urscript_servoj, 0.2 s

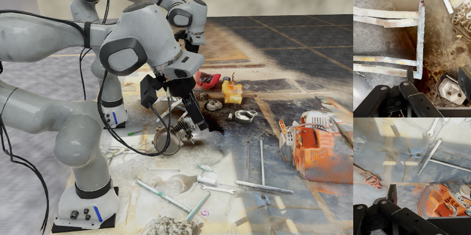R joints -3 -64 -7 -162 -2 125 -7, 343 -349 385, 45 3 -89, -2 100 2, 88. L joints -8 -18 8 -137 13 112 30, 416 344 279, -11 16 -98, 57 82 7, 55. Camera 204 -957 770, 10 85 -52, 99 -11 0
servoj([-0.0547, -1.1085, -0.1159, -2.8240, -0.0268, 2.1785, -0.1151]) # right
rq_move(0) # right
servoj([-0.1461, -0.3084, 0.1446, -2.3936, 0.2213, 1.9557, 0.5160]) # left
rq_move(95) # left

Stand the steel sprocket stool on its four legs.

servoj([-0.1434, -0.2430, 0.1517, -2.4202, 0.2392, 2.0224, 0.5323]) # left
rq_move(104) # left
